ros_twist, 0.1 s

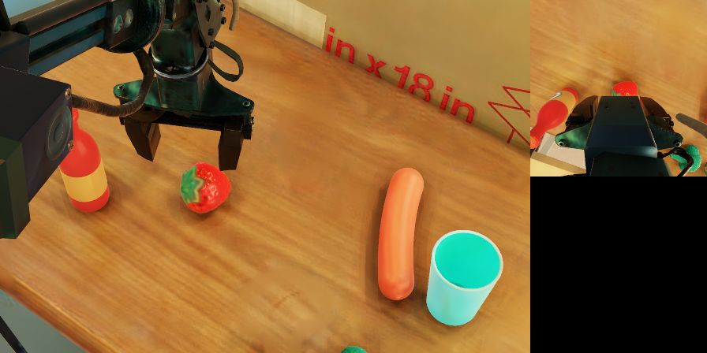R 310 102 71, 0 -1 -100, 46 -89 1, 50. Camera 25 -178 595, 46 34 -82, 59 -81 0

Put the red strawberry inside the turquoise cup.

twist: {linear: {x: 0.002, y: -0.005, z: -0.033}, angular: {x: 0.00, y: 0.00, z: 0.00}}
gripper: {position: 0.051}
